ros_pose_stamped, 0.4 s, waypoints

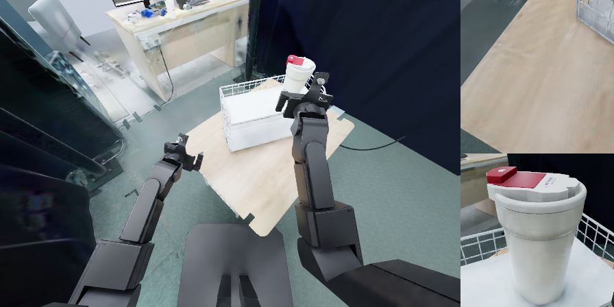R 626 -196 312, 98 -13 -13, -13 -99 -1, 98. L 535 193 112, 82 -19 -54, -32 -94 -16, 100. Base. Camera 220 25 625, 50 0 -87, 1 -100 0
right_pose: {position: {x: 0.6259, y: -0.1961, z: 0.3122}, orientation: {x: 0.749, y: -0.054, z: 0.660, w: 0.038}}
right_gripper: {position: 0.0983}
left_pose: {position: {x: 0.5347, y: 0.1927, z: 0.1116}, orientation: {x: 0.860, y: -0.180, z: 0.478, w: 0.009}}
left_gripper: {position: 0.0995}
base: {forward: 0.0000, left: 0.0000, turn_left: 0.000}

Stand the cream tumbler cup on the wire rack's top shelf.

right_pose: {position: {x: 0.6230, y: -0.1978, z: 0.3063}, orientation: {x: 0.752, y: -0.051, z: 0.656, w: 0.042}}
right_gripper: {position: 0.0996}
left_pose: {position: {x: 0.5349, y: 0.1929, z: 0.1116}, orientation: {x: 0.860, y: -0.179, z: 0.478, w: 0.009}}
left_gripper: {position: 0.0993}
